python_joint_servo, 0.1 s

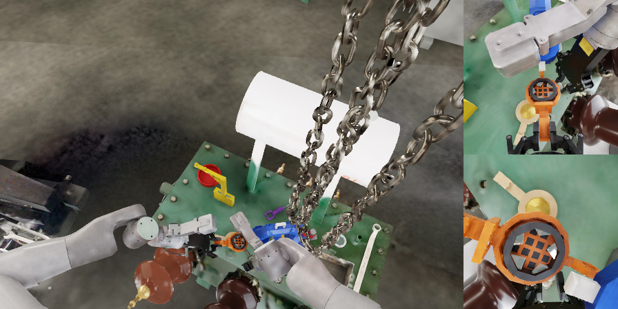R joints 79 13 -105 -84 107 51 -26, 405 49 37, 15 22 -96, 84 -55 1, 20. L joints -40 77 64 -117 -57 25 -19, 388 164 116, 40 -62 -67, -84 -54 -1, 14. Camera 149 0 1107, 47 22 -86, 43 -90 0
right.servo_j([1.378, 0.230, -1.829, -1.471, 1.870, 0.897, -0.460])
right.gripper.move(0.020)
left.servo_j([-0.703, 1.352, 1.120, -2.046, -0.998, 0.436, -0.324])
left.gripper.move(0.014)

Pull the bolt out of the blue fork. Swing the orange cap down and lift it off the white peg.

right.servo_j([1.366, 0.215, -1.841, -1.444, 1.846, 0.888, -0.438])
right.gripper.move(0.000)
left.gripper.move(0.000)
